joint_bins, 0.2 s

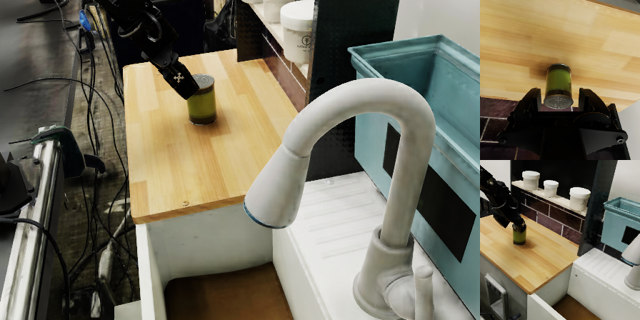R joints 13 -8 48 1 22 0, 276 64 215, 49 11 -87, -23 97 -1, 48. Camera 247 -466 484, 15 77 -62, 97 -23 -5

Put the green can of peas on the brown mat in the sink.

126 137 126 129 124 126 255
